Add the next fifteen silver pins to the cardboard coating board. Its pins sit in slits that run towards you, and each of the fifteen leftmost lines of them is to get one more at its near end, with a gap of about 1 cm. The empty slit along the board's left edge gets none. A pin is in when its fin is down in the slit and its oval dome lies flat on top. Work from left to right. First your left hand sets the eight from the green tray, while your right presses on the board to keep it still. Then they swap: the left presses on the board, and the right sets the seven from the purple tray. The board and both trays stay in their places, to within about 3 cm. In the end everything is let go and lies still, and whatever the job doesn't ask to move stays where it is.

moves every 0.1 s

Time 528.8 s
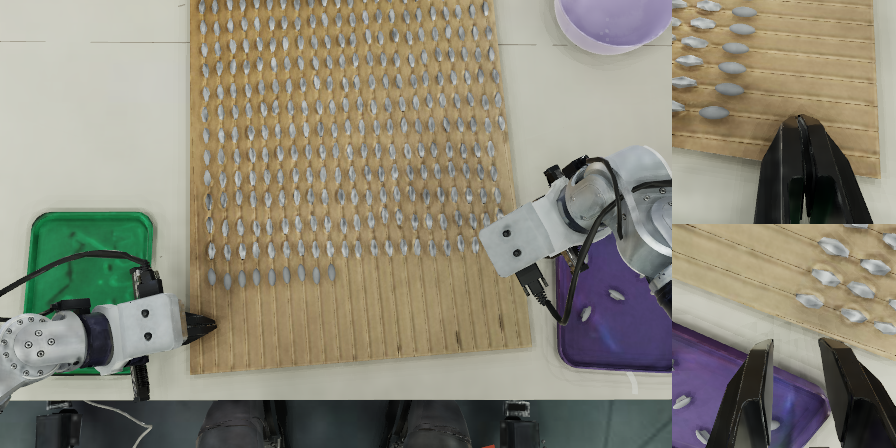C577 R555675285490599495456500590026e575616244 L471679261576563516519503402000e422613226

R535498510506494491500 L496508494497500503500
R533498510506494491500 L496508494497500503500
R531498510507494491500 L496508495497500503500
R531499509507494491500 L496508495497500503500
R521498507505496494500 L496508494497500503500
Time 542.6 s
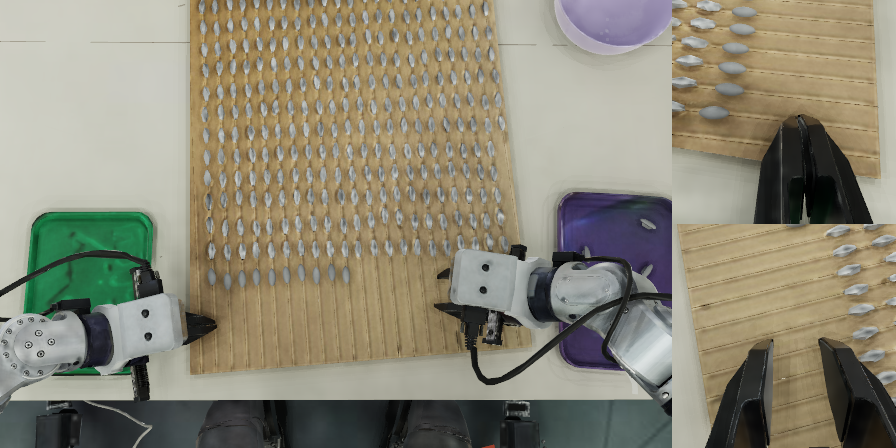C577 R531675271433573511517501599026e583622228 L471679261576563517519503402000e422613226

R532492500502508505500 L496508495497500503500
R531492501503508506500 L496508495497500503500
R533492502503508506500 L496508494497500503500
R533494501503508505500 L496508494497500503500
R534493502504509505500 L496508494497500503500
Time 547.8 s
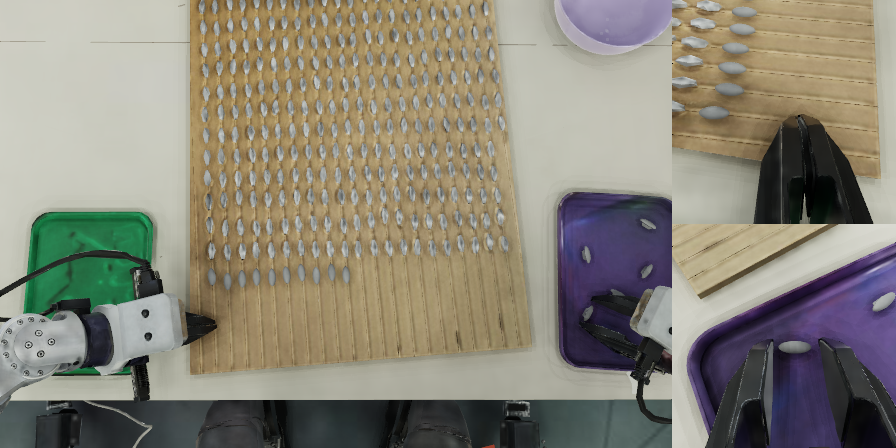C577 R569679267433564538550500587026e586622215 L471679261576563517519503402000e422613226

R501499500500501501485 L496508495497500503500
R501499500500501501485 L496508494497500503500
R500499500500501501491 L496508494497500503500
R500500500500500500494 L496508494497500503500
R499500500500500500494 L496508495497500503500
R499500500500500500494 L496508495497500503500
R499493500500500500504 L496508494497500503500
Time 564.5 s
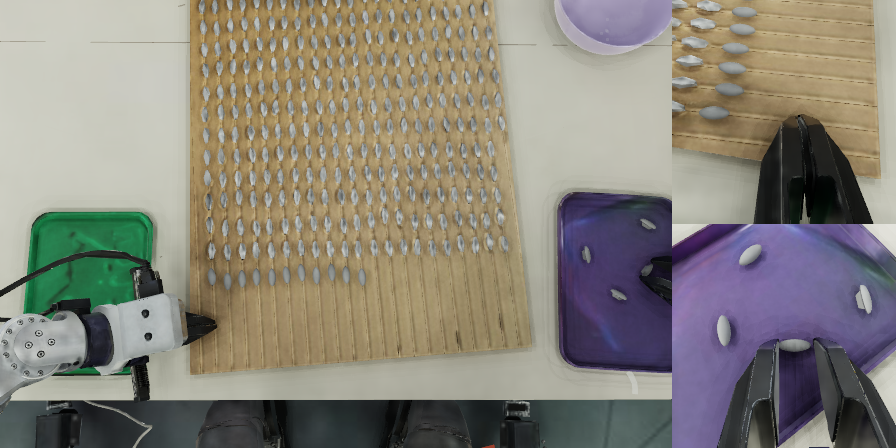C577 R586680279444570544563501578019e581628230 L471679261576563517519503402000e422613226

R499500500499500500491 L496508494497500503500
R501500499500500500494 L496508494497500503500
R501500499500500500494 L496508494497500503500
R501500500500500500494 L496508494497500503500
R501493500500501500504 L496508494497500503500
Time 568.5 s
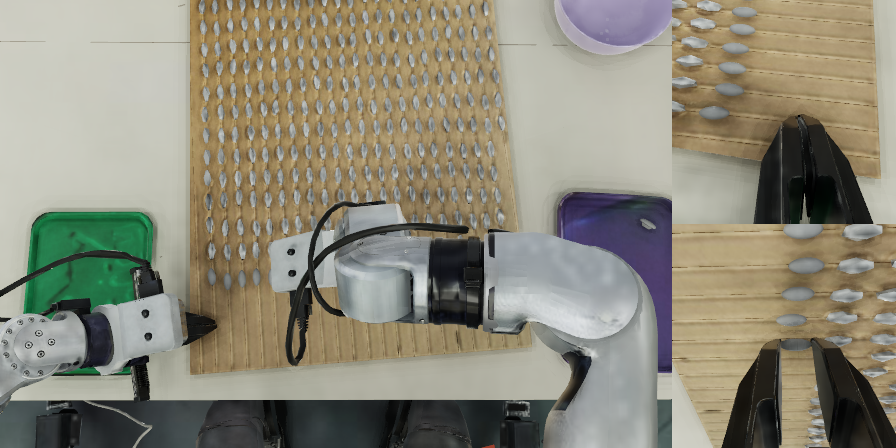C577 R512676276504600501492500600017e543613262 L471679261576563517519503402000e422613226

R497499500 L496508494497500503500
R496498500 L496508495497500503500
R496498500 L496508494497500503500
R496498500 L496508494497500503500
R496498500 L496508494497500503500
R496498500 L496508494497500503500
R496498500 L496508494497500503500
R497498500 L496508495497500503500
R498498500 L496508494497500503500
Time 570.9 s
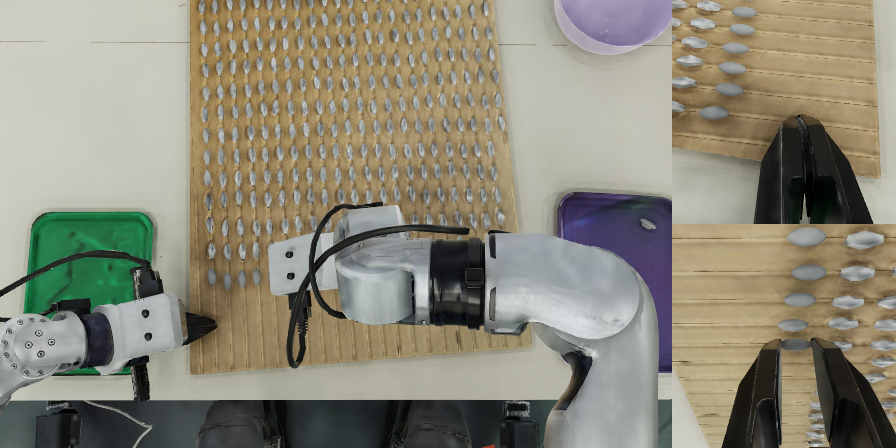C577 R511676275502600501491500600017e544613262 L471679261576563517519503402000e422613226

R507507501 L496508495497500503500
R506506501 L496508494497500503500
R506506501 L496508494497500503500
R506506501 L496508494497500503500
R504505501 L496508494497500503500
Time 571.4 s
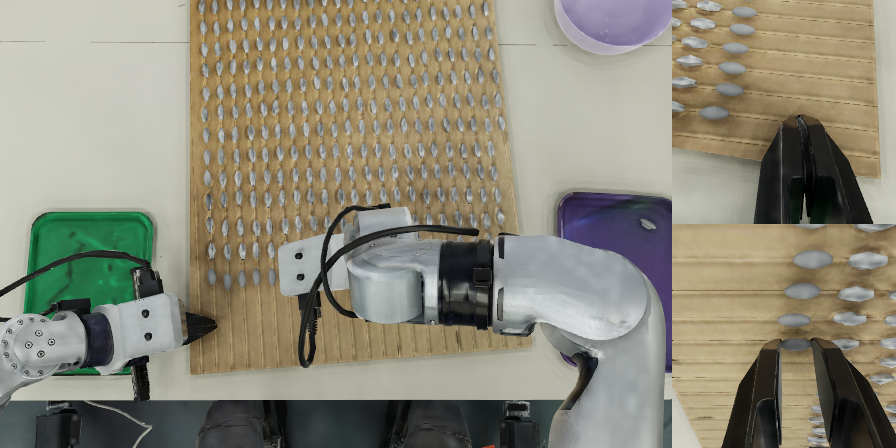C577 R513678276502600501490500599017e545614261 L471679261576563517519503402000e422613226

R504504501 L496508494497500503500
R504504501 L496508495497500503500
R504504501 L496508494497500503500
R503503501 L496508494497500503500
R503503501 L496508494497500503500
R503503500 L496508494497500503500
R503503500 L496508495497500503500
R503503500 L496508494497500503500
R503503501e500497500 L496508494497500503500
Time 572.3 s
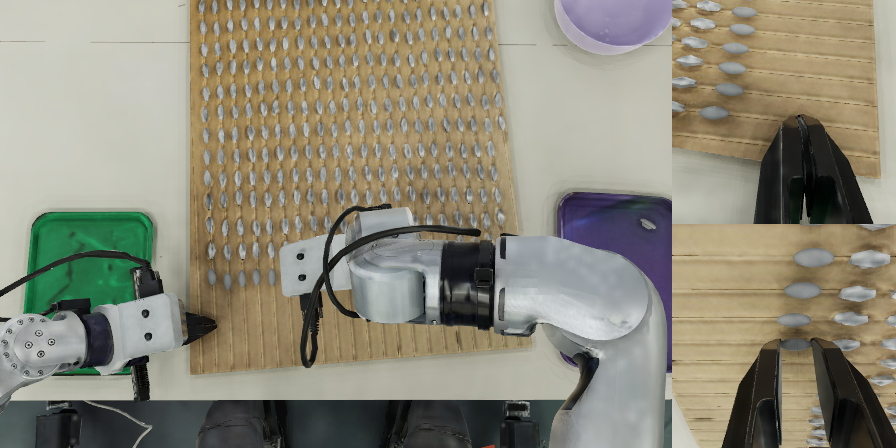C577 R513679276502600501489499599017e546614261 L471679261576563517519503402000e422613226

R503503501e500497500 L496508494497500503500
R503503500 L496508495497500503500
R503503499 L496508495497500503500
R503503500 L496508494497500503500
R503502500 L496508494497500503500
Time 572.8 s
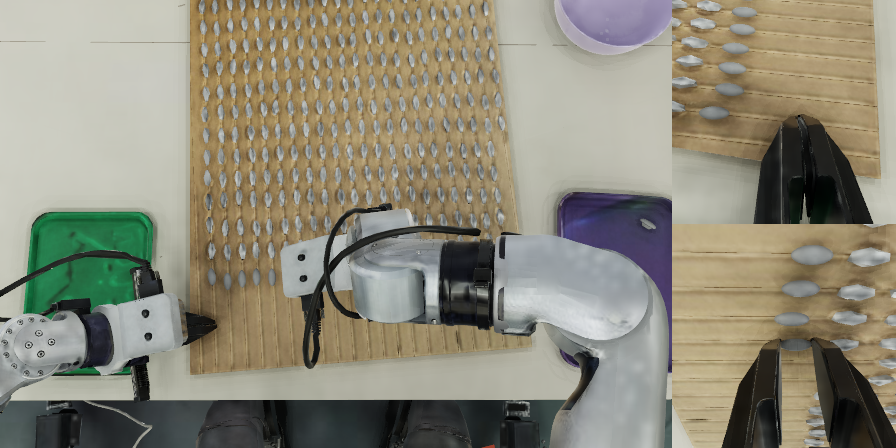C577 R513679276502600502488498599017e545614261 L471679261576563517519503402000e422613226

R502501499 L496508495497500503500
R502501499 L496508494497500503500
R502501499 L496508495497500503500
R502501499 L496508495497500503500
R502501499 L496508494497500503500
R502501499 L496508495497500503500
L496508494497500503500
L496508494497500503500
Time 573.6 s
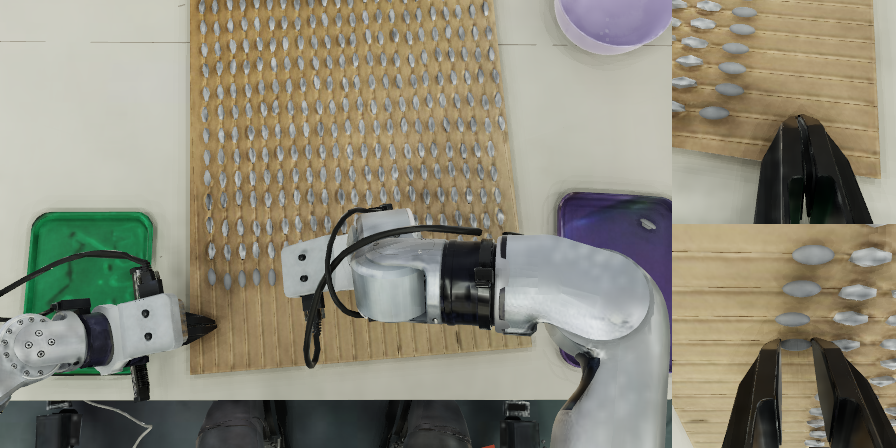C577 R513679276502600502488499599017e546614261 L471679261576563517519503402000e422613226

L496508494497500503500
R501501500499500499514 L496508494497500503500
R501501500500500499509 L496508495497500503500
R500500501500500500505 L496508495497500503500
R500501502 L496508494497500503500
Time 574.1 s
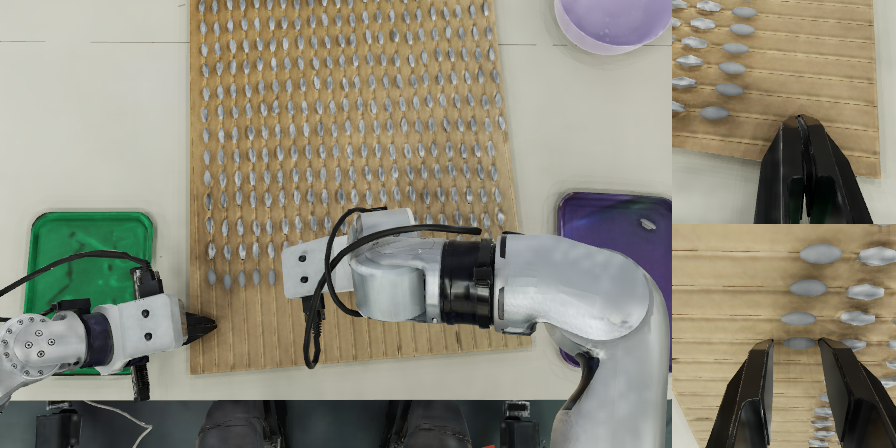C577 R514679275503600500489501599026e546613261 L471679261576563517519503402000e422613226

L496508494497500503500
L496508494497500503500
R500496501 L496508494497500503500
R500492501 L496508494497500503500
R510487502500500503500 L496508494497500503500
R519485503500499507500 L496508494497500503500
R528487503499499509500 L496508494497500503500
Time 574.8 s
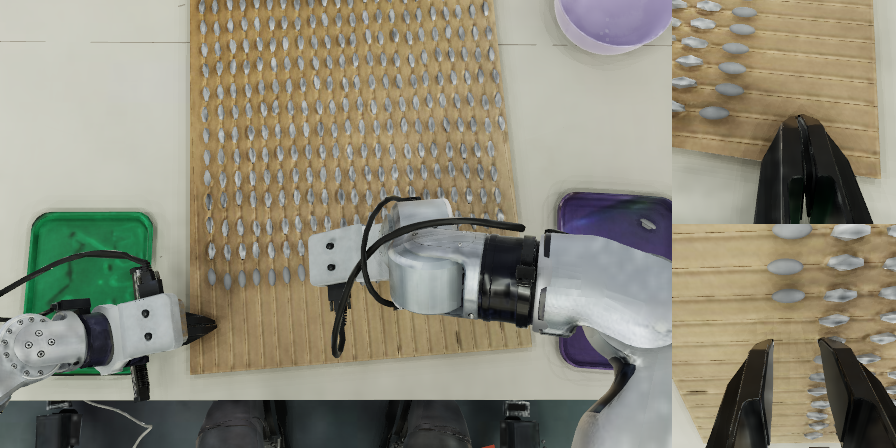C577 R521676277499600501493499600026e553610259 L471679261576563517519503402000e422613226

R530490502499497509500 L496508494497500503500
R522495502500496507500 L496508495497500503500
R523497502500496507500 L496508495497500503500
R527497503499496507500 L496508495497500503500
R530497504500498506500 L496508494497500503500
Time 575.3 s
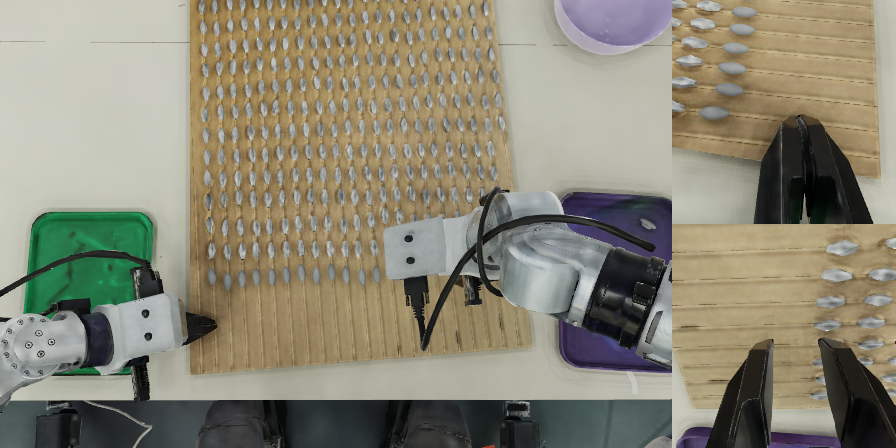C577 R535674278489599499493500600026e568607251 L471679261576563517519503402000e422613226

R529498504500497506500 L496508494497500503500
R532498505500497506500 L496508494497500503500
R533498507500498506500 L496508495497500503500
R533498507500497507500 L496508495497500503500
R535499507500498507500 L496508494497500503500
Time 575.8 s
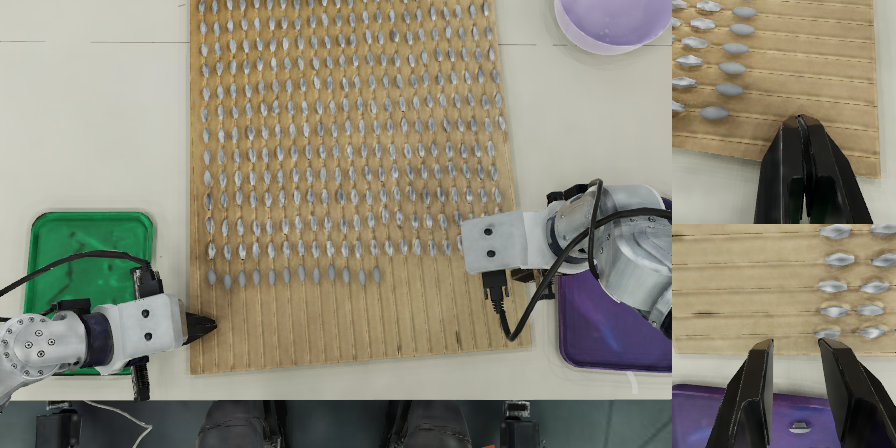C577 R550674279480598497492501600026e576606243 L471679261576563517519503402000e422613226

R534498507501498506500 L496508494497500503500
R532498507501498506500 L496508494497500503500
R530498506501498506500 L496508494497500503500
R528498507501499506500 L496508495497500503500
R518497507501499504500 L496508495497500503500
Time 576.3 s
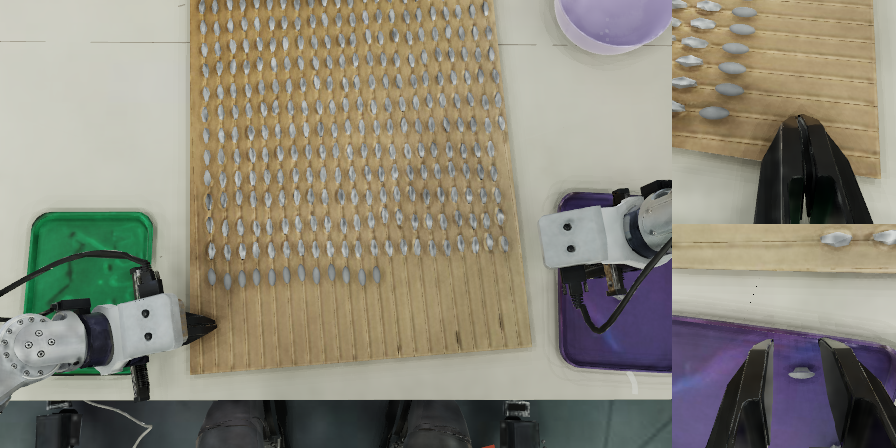C577 R564675280473596496491502600026e578609240 L471679261576563517519503402000e422613226

R513498506501500505500 L496508494497500503500
R511499505501500505500 L496508494497500503500
R512500505501501505500 L496508494497500503500
R509498505502500504500 L496508495497500503500
R508498505501500504500 L496508494497500503500
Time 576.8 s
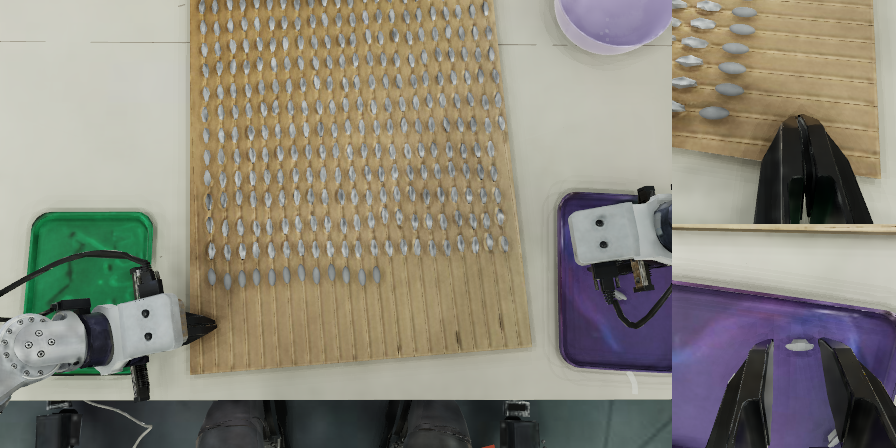C577 R569676281468595495490501600026e578612241 L471679261576563517519503402000e422613226

R507498504501500504500 L496508495497500503500
R504498504501501503500 L496508494497500503500
R503500503 L496508494497500503500
R500503503 L496508494497500503500
R500504502 L496508494497500503500
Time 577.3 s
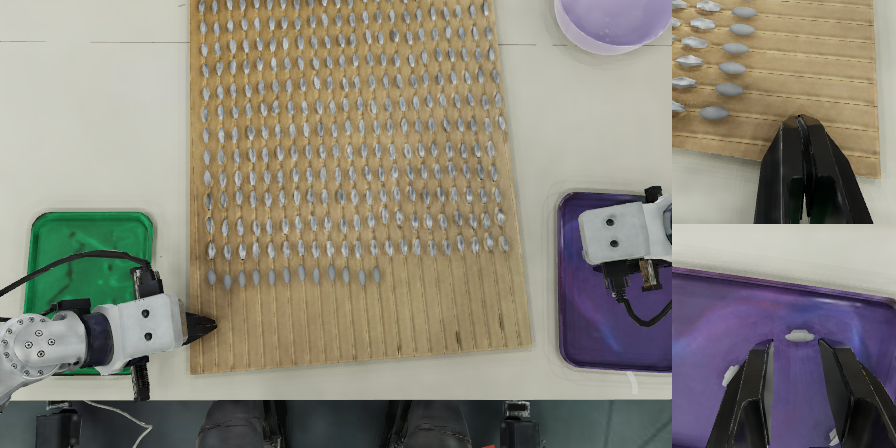C577 R571677282466594495490502600026e577615242 L471679261576563517519503402000e422613226

R500501503 L496508494497500503500
R500499502 L496508495497500503500
R499498502 L496508495497500503500
R499498502 L496508494497500503500
R499498502 L496508494497500503500
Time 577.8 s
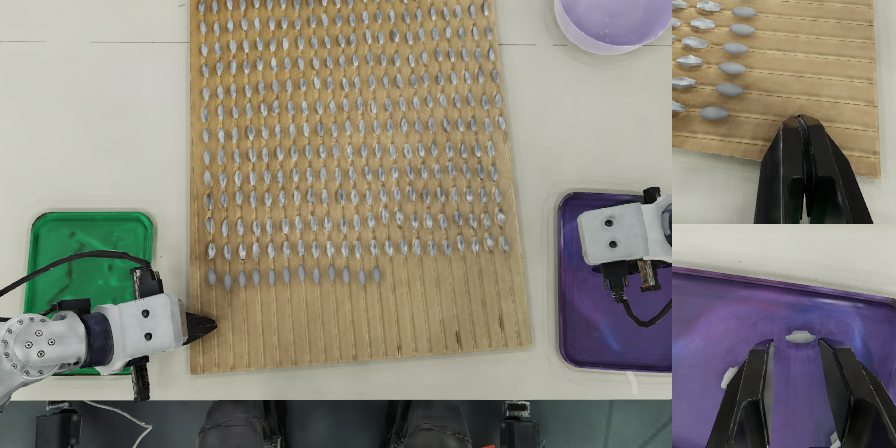C577 R571677281466594495490502600026e577615243 L471679261576563517519503402000e422613226

R500498502 L496508494497500503500
R500498502 L496508494497500503500
R500498502 L496508494497500503500
R500498502 L496508494497500503500
R499498502 L496508495497500503500
R499498502 L496508494497500503500
R499498502 L496508494497500503500
R500498502 L496508495497500503500
R498501503 L496508494497500503500
R497503504502500501500 L496508494497500503500
R498506503 L496508495497500503500
R499507502 L496508494497500503500
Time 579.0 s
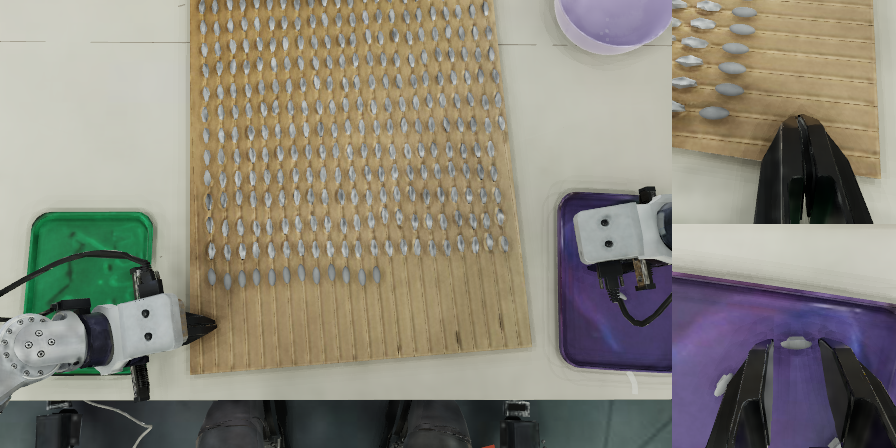C577 R570679282465594496490501600026e576616243 L471679261576563517519503402000e422613226

R500504501 L496508494497500503500
L496508494497500503500
L496508494497500503500
L496508495497500503500
L496508494497500503500
L496508494497500503500
L496508494497500503500
L496508495497500503500
L496508495497500503500
L496508494497500503500
L496508494497500503500
L496508494497500503500
L496508494497500503500
L496508495497500503500
R500500500500500500485 L496508495497500503500
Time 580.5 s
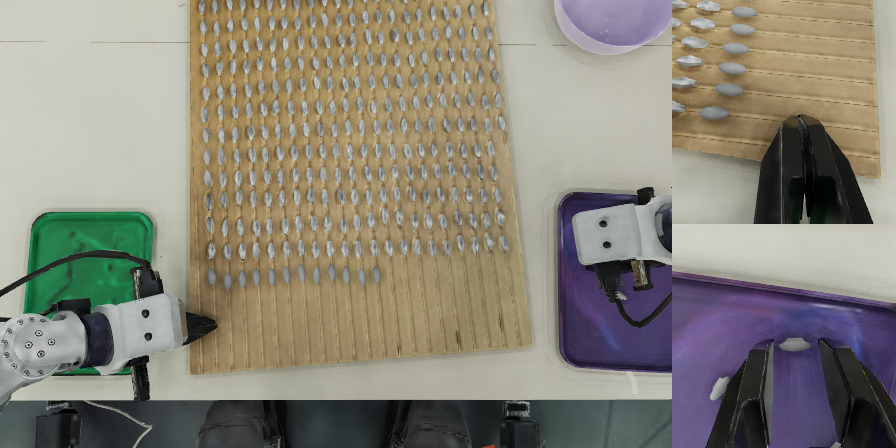C577 R570679282465594497490500600023e576617243 L471679261576563517519503402000e422613226

R500500500500500500485 L496508494497500503500
R500500500500500500491 L496508494497500503500
R500500500500500500494 L496508494497500503500
R500500500500500500494 L496508494497500503500
R500500501500500500494 L496508494497500503500
R500494501500500500504 L496508495497500503500
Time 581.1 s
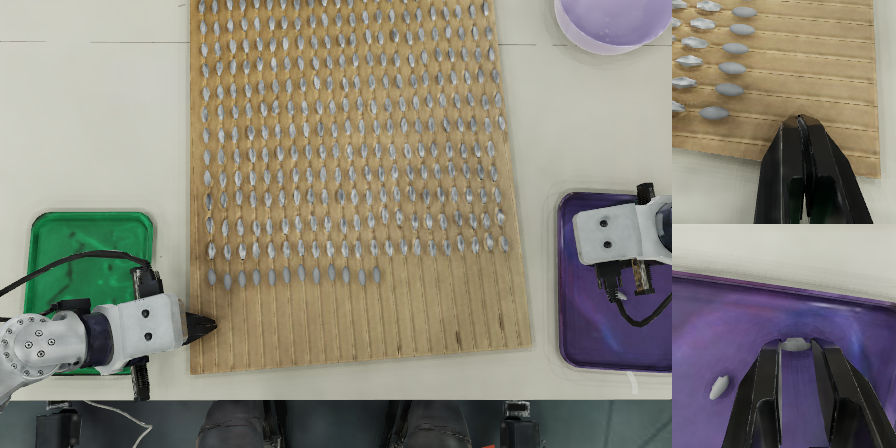C577 R570679283465594497491500600017e576616243 L471679261576563517519503402000e422613226

R500487500 L496508494497500503500
R486484498500499496500 L496508494497500503500
R474487496500499492500 L496508494497500503500
R462494492499499489500 L496508494497500503500
R458501489498499488500 L496508495497500503500
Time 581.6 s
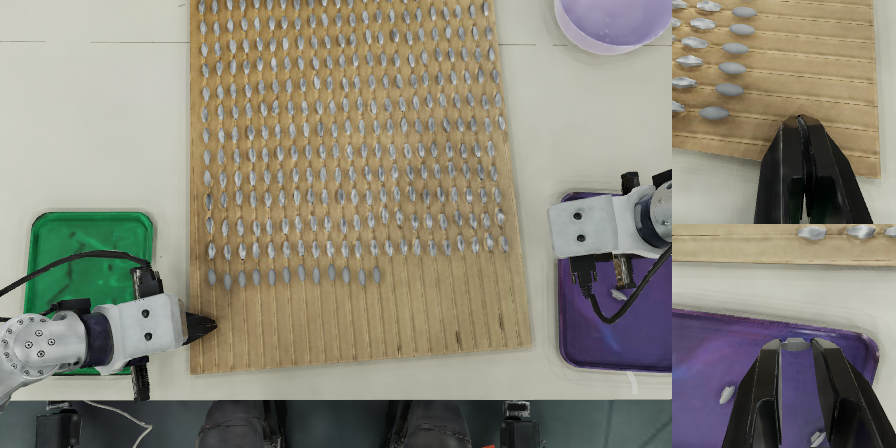C577 R562673283473596499491498600017e578608241 L471679261576563517519503402000e422613226

R468502491499500491500 L496508495497500503500
R469502492499500491500 L496508494497500503500
R464501493500499491500 L496508494497500503500
R463500493500499491500 L496508494497500503500
R463500492500500491500 L496508494497500503500
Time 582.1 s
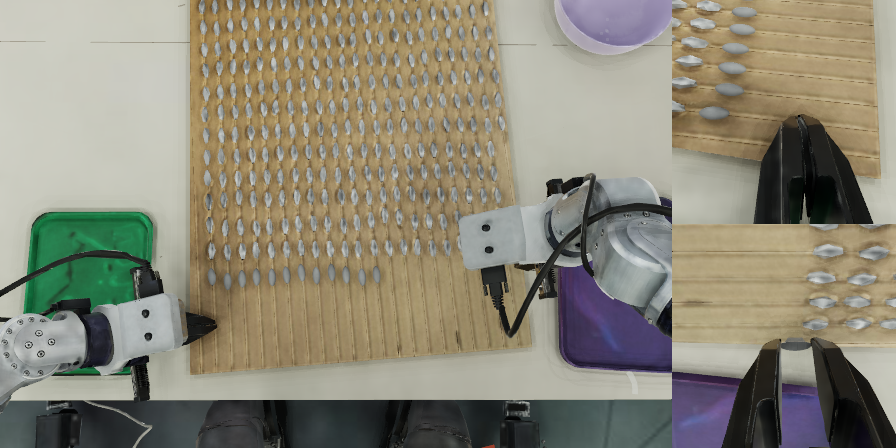C577 R548673281487599500490499600017e574605245 L471679261576563517519503402000e422613226

R462501492500500491500 L496508494497500503500
R461500493500500492500 L496508495497500503500
R462499494501500492500 L496508495497500503500
R461498494502501491500e466510524 L496508494497500503500
R464498494501500492500e466510521 L496508494497500503500
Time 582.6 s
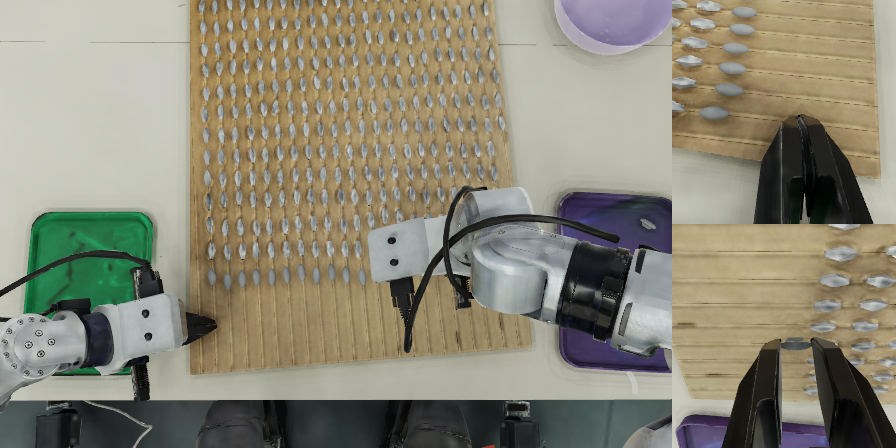C577 R531673278500600500489500599017e562607256 L471679261576563517519503402000e422613226

R465498496502501492500 L496508494497500503500
R468498497502501492500 L496508494497500503500
R470498498502501492500 L496508495497500503500
R477498499502501493500 L496508494497500503500
R481499499502501493500 L496508495497500503500
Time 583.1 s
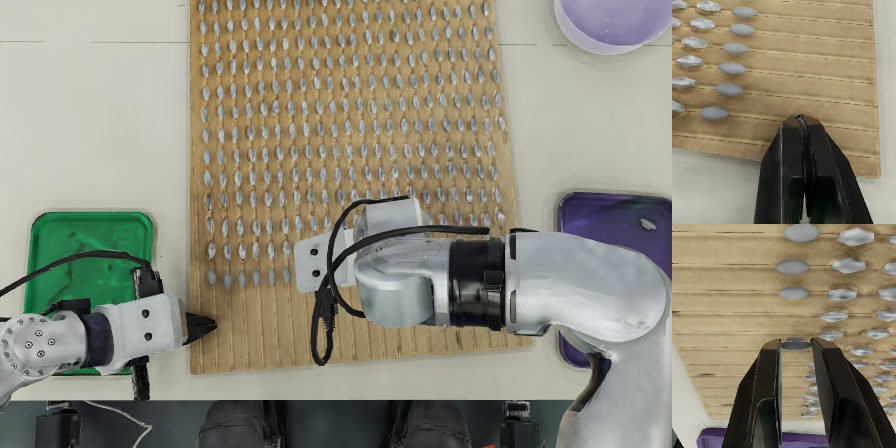C577 R518674276512599502489500599017e546610261 L471679261576563517519503402000e422613226

R484500499502501494500 L496508494497500503500
R486500499501500495500 L496508494497500503500
R490500499501500496500 L496508494497500503500
R493500499 L496508494497500503500
R498502499 L496508495497500503500
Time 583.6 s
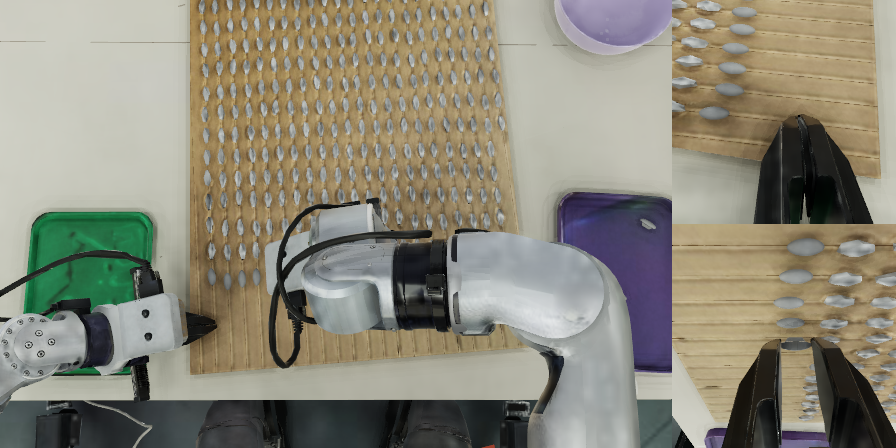C577 R513674276517598503490499599017e538611262 L471679261576563517519503402000e422613226

R502503500e498495500 L496508495497500503500
R504505499e499495500 L496508494497500503500
R504506498 L496508494497500503500
R501504498 L496508494497500503500
R499502499 L496508494497500503500
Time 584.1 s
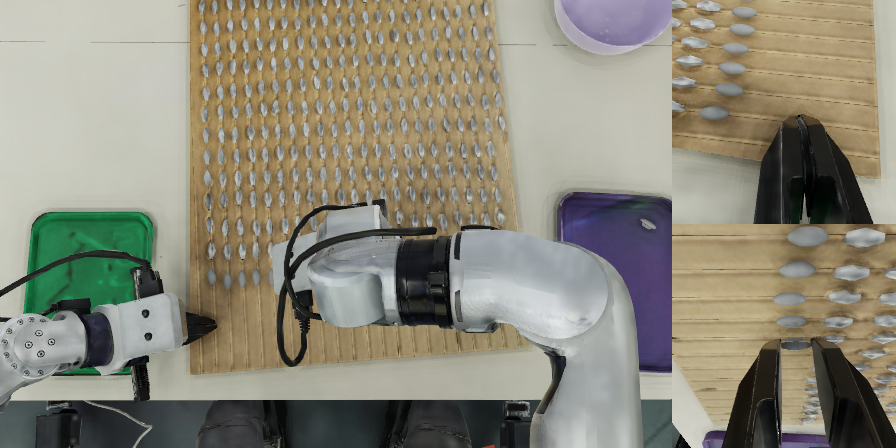C577 R515676276518598503490499600017e538610262 L471679261576563517519503402000e422613226

L496508494497500503500
L496508495497499503500
R499500499 L496508494497500503500
R499500499 L496508494497500503500
L496508494497500503500
L496508495497500503500
L496508495497500503500
L496508494497500503500
L496508494497500503500
L496508494497500503500
L496508495497500503500
R502503498 L496508495497500503500
R505505497 L496508494497500503500
R506507497499500500500 L496508494497500503500
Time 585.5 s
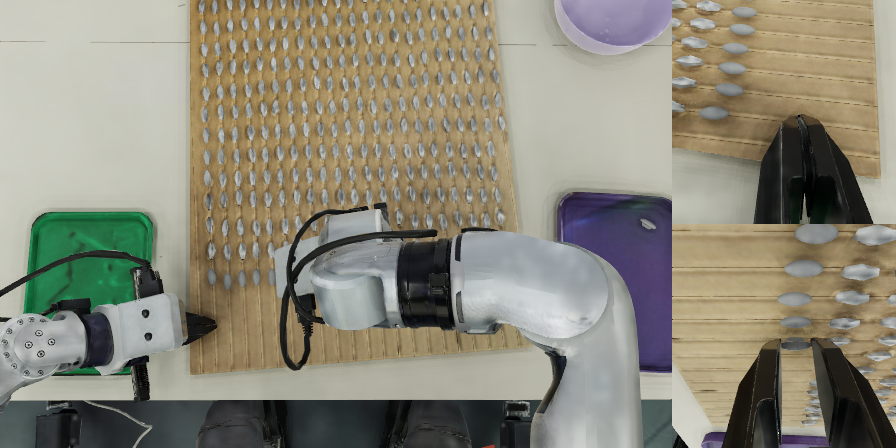C577 R516677276518598503489499599017e539611262 L471679261576563517519503402000e422613226

R506505498 L496508494497500503500
R505506499 L496508494497500503500
R506506499 L496508494497500503500
R504505500e501498500 L496508494497499503500
R503504501e500496500 L496508494497500503500
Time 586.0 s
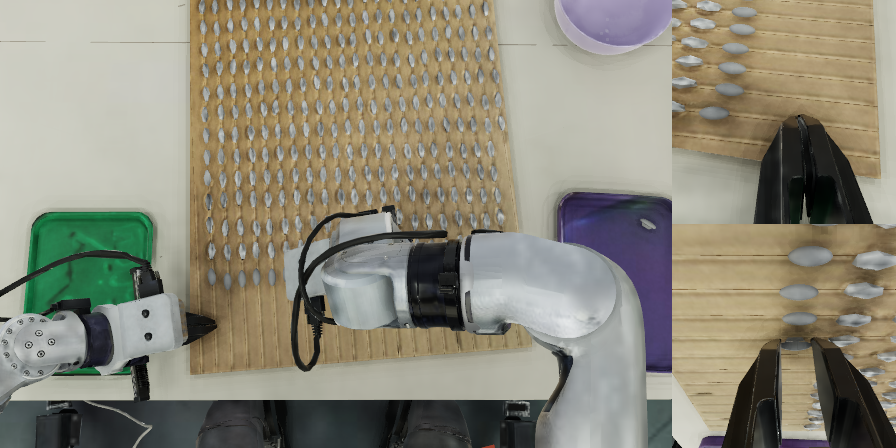C577 R517679276518598503489499599017e540612262 L471679261576563517519503402000e422613226

R503504499 L496508495497500503500
R503504500 L496508494497500503500
R503502500 L496508494496500503500
R503501500 L496508494497500503500
R503501501 L496508494497500503500
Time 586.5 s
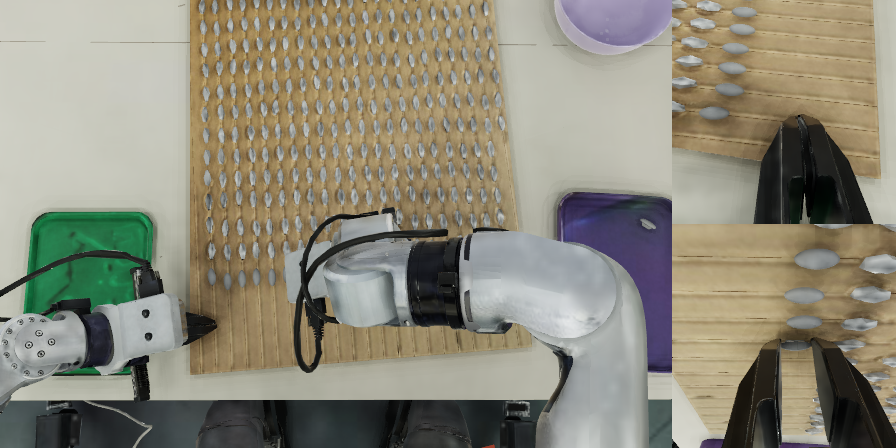C577 R517679275517598502488500599017e540611262 L471679261576563517519503402000e422613226

R503501501 L496508495497500503500
R503501501 L496508494497500503500
R503501500 L496508494497500503500
R502501500 L496508495497500503500
R503501501 L496508495497500503500
R503501501 L496508494497500503500
R503502500 L496508494497500503500
R502501501 L496508494497500503500
R503501501 L496508494497500503500
R503501500 L496508495497500503500
R503501500500501499514 L496508494497500503500
R503501500500501499509 L496508494497500503500
R502501500500501499505 L496508494497500503500
L496508494497500503500
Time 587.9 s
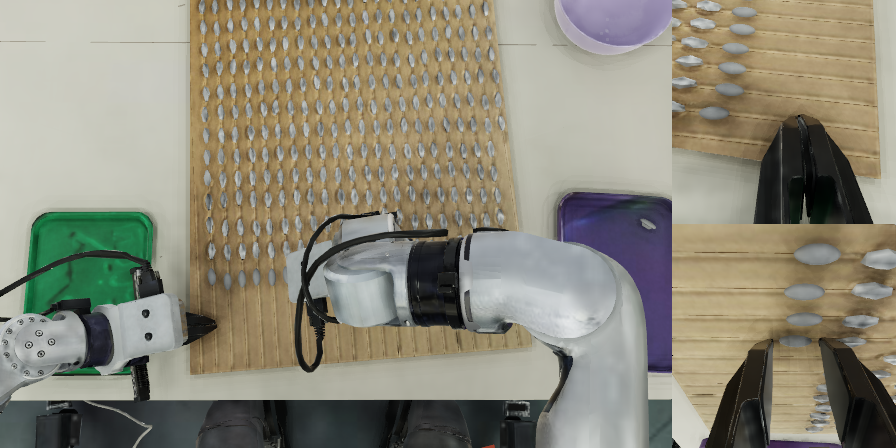C577 R518679275518598502489500599027e540611262 L471679261576563517519503402000e422613226

L496508494497500503500
L496508494497500503500
R501497501 L496508494497500503500
R501492500 L496508494497500503500
R505490501500508502500 L496508494497500503500
R510490502500516503500 L496508494497500503500
R514492503499521504500 L496508494497500503500
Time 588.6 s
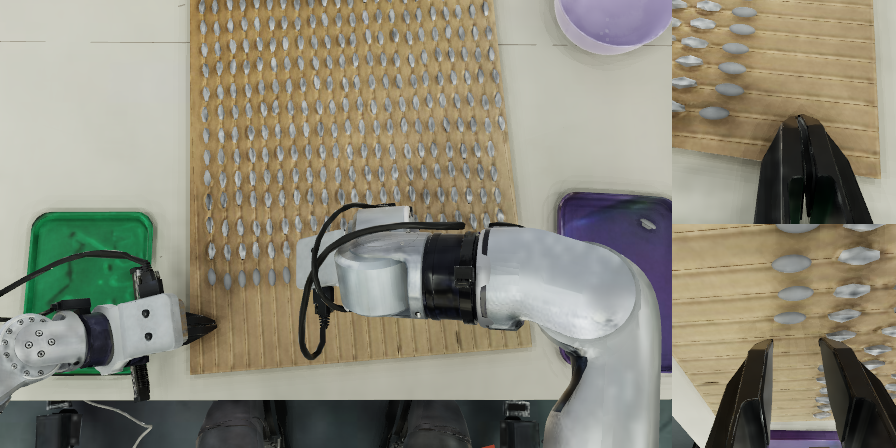C577 R521677276517599500500499600027e543610262 L471679261576563517519503402000e422613226

R516493503500522504500 L496508494497500503500
R519495505501523505500 L496508494497500503500
R519495505501523505500e520496496 L496508494497500503500
R521495507501523505500e519492496 L496508494497500503500
R521496505500523505500 L496508494497500503500
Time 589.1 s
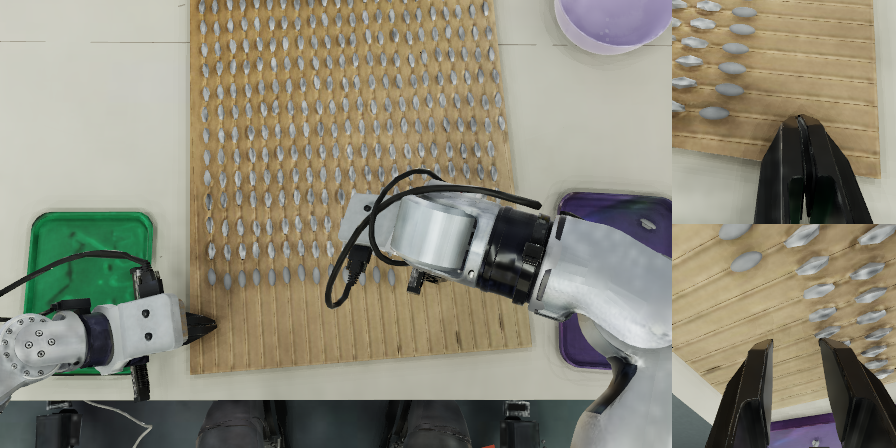C577 R530674279511599497534499594027e552610260 L471679261576563517519503402000e422613226

R524498504501523504500 L496508494497500503500
R523498505501523504500 L496508494497500503500
R524497506502523504500 L496508494497500503500
R525497508503523504500e518492491 L496508494497500503500
R526496508503523504500e518489491 L496508494497500503500
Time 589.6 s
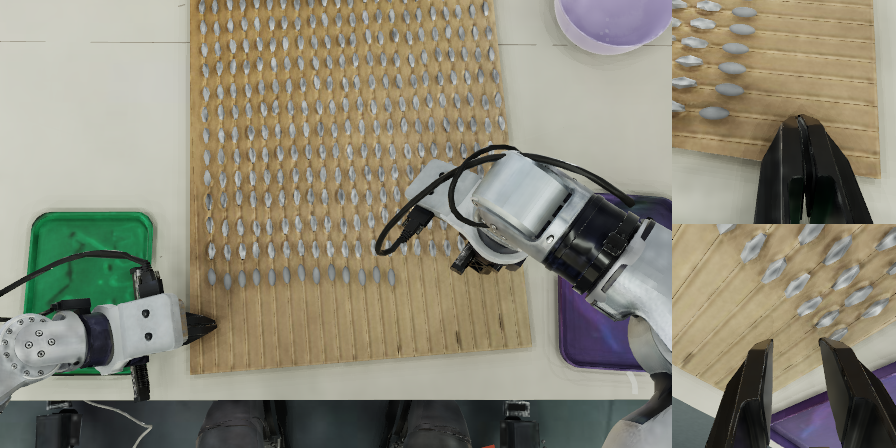C577 R543674281506600497564499576027e561610257 L471679261576563517519503402000e422613226

R527498507502523504500 L496508494497500503500
R528501506502522504500 L496508494497500503500
R529500507503523504500 L496508494497500503500
R528499507504523503500 L496508495497500503500
R527498509504523503500 L496508494497499503500
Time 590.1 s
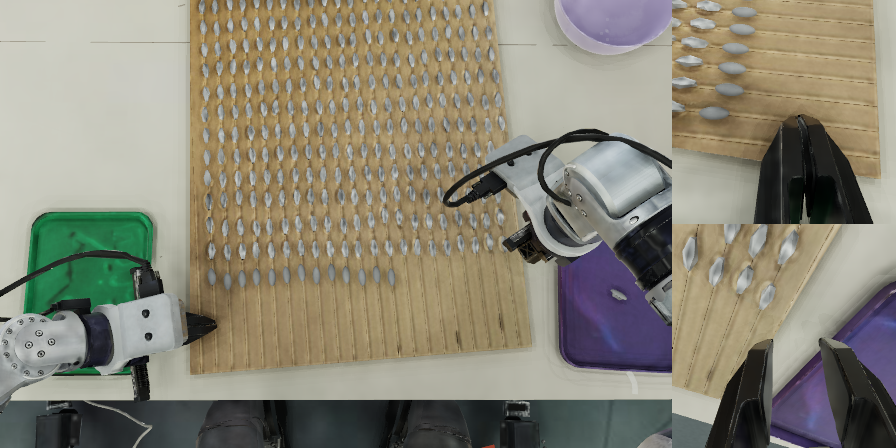C577 R556674283502600499586499550027e567608252 L471679261576563517519503402000e422613226

R527498509504523503500 L496508494497500503500
R529499509504523503500 L496508495497500503500
R529499509505523503500 L496508494497500503500
R528499509505523502500 L496508494497500503500
R528499509505524501500 L496508494497500503500
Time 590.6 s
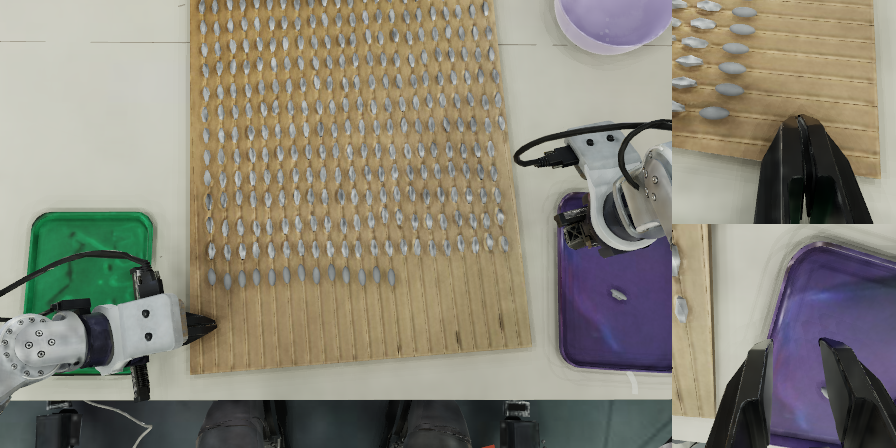C577 R568674286500600504598499519027e570609250 L471679261576563517519503402000e422613226

R528500508505524501500 L496508494497500503500
R528500508505524501500 L496508494497500503500
R527500507505524501500 L496508494497500503500
R526500507504524500500 L496508494497500503500
R525501506504524500500 L496508494497500503500
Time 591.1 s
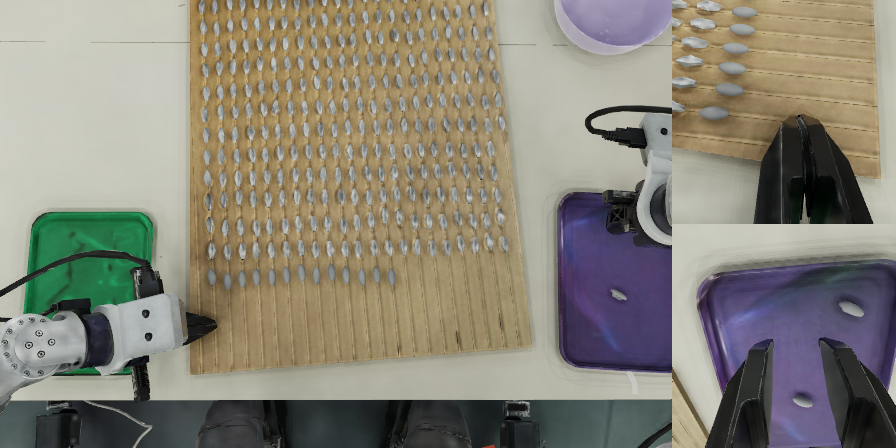C577 R579674289502599510599499485027e570611250 L471679261576563517519503402000e422613226

R524501505504524500500 L496508494497500503500
R522501504504522499500 L496508494497500503500
R516501503503517499500 L496508494497500503500
R514502502503514499500 L496508494497500503500
R513503501502513499500 L496508494497500503500
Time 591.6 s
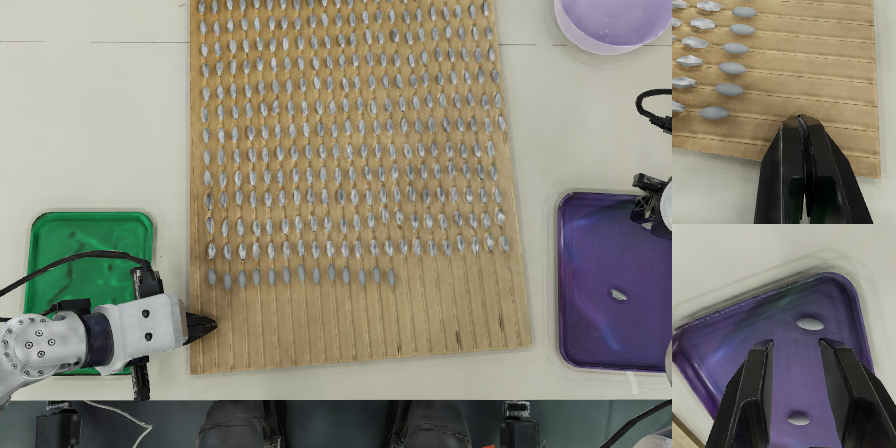C577 R586675291506599514592500460027e567613252 L471679261576563517519503402000e422613226

R512503501502514499500 L496508494497500503500
R511502500501512499500 L496508494497500503500
R510503500501508499500 L496508494496500503500
R507505500501504499500 L496508495497500503500
R506505500 L496508495497500503500
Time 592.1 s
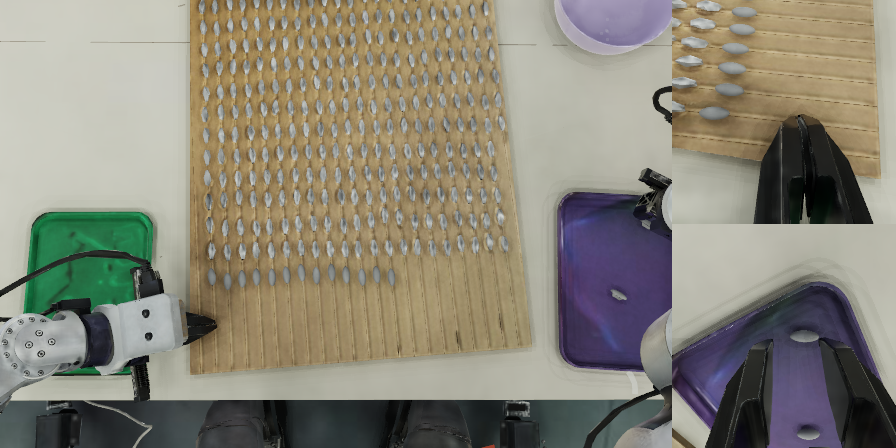C577 R587677292507599515586502449027e564615254 L471679261576563517519503402000e422613226

R508503497 L496508495497499503500
R508501497 L496508494497500503500
R507500497 L496508494497500503500
R507500497498500497500 L496508494497500503500
R507500497 L496508494497500503500
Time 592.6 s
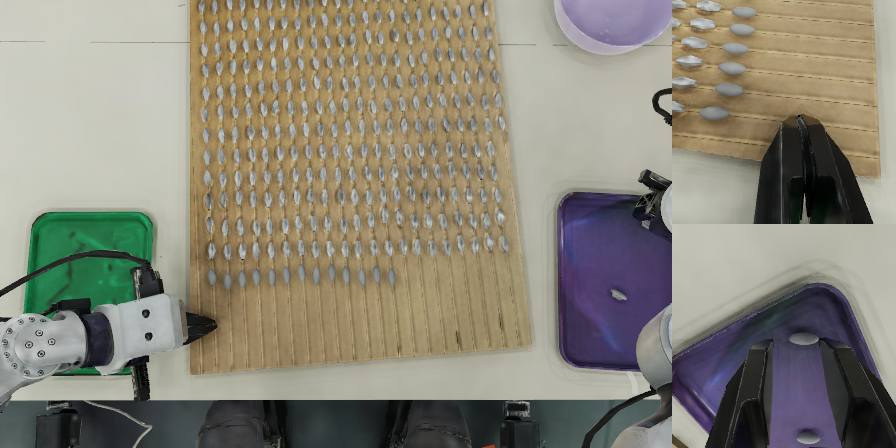C577 R587677292507599515586501449027e564615255 L471679261576563517519503402000e422613226

R507500497 L496508494497500503500
R507499498 L496508494497500503500
R507499498 L496508494497500503500
R506499498 L496508494497499503500
R505499499 L496508494497500503500
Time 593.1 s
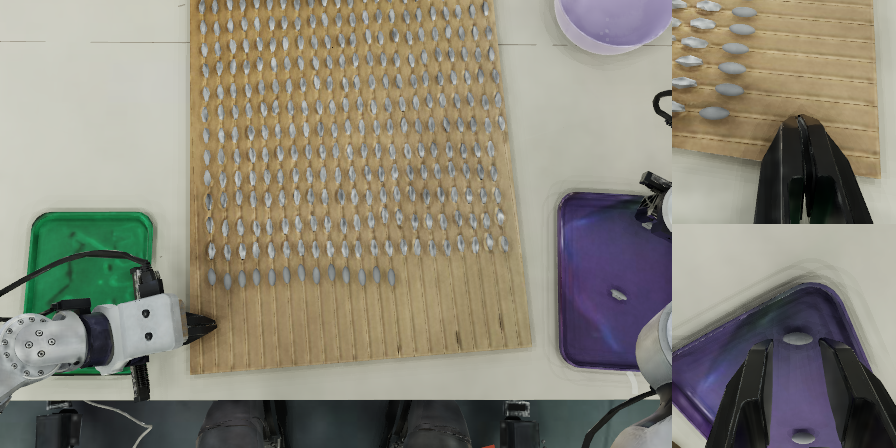C577 R588677291509599515586500449027e564615255 L471679261576563517519503402000e422613226

R503499500 L496508494497500503500
R503500500 L496508494497500503500
R503500500 L496508494497500503500
R502500500 L496508494497500503500
L496508494497500503500
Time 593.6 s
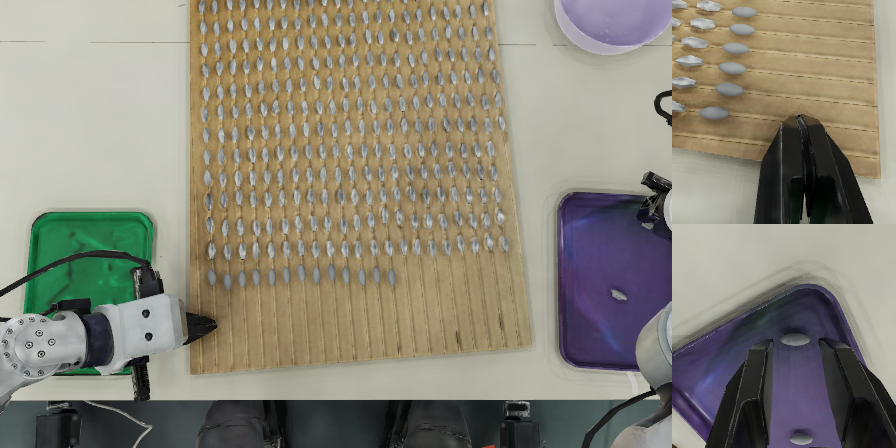C577 R589677291509598515586499449027e564616255 L471679261576563517519503402000e422613226

L496508494497500503500
L496508494497500503500
L496508494497500503500
R500502499500501500500 L496508494497500503500
R500505500500502500500 L496508495497500503500
R499508500 L496508494497500503500
R498509500 L496508494497500503500
R498506501 L496508494497500503500
R498503501 L496508494497500503500
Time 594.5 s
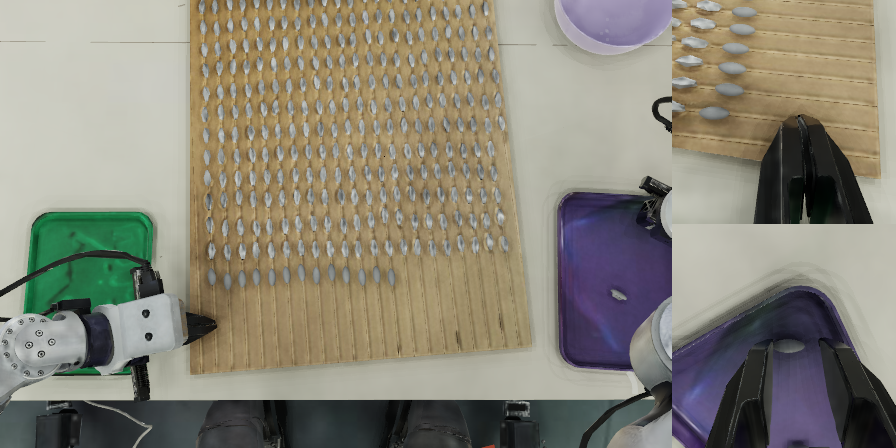C577 R589679290511598514585498448027e563617255 L471679261576563517519503402000e422613226

R497501501 L496508494497500503500
R497501501 L496508494497500503500
R497501501 L496508494497500503500
R497501501 L496508494497500503500
R497501501 L496508494497500503500
